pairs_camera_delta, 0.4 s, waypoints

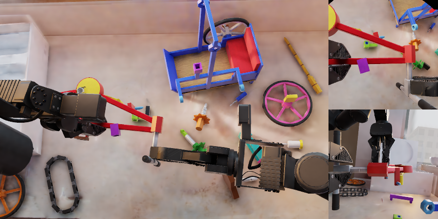R -16 97 782, -98 -9 17, 15 22 96, 18. L -148 35 813, 41 24 88, -12 97 -21, 12. Camera 909, -6 -33 -94

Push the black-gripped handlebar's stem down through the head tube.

R: position x=+2 y=-13 z=+2 rotation rx=+0.1 ry=+0.0 rz=+0.1 grip=-18 | L: position x=+0 y=+0 z=+0 grip=-12
